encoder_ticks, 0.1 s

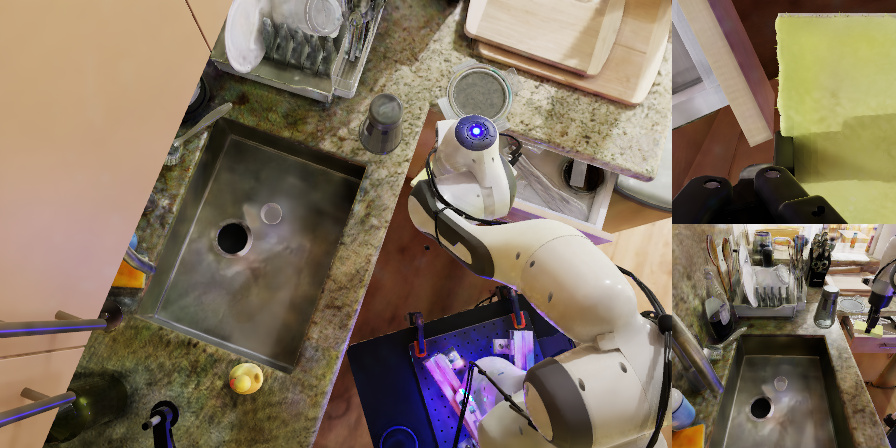R joints 12 3 -12 -140 1 140 -32, 472 -2 214, -4 0 -100, -50 87 2, 58. Camera 274 299 1387, 16 -4 -99, -28 -96 0
2185,2077,1910,453,2062,3646,1682,58

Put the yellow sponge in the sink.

2214,2047,1938,416,2056,3678,1753,17
